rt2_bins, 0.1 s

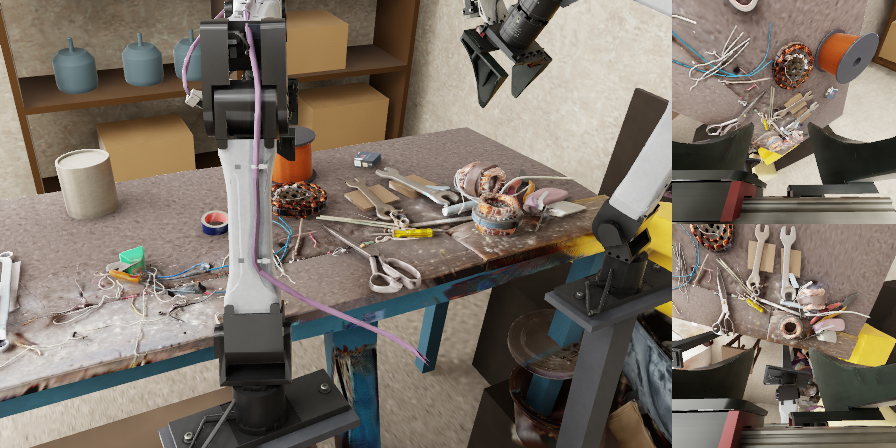R 254 -234 268, 51 12 -85, 22 -98 0, 86. L 408 92 194, 38 -14 -91, 81 -42 40, 87. Camera -524 470 570, 78 -39 -48, -45 -89 0

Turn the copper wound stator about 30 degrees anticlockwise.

0 128 128 128 128 128 128 0 128 128 128 128 129 128 0
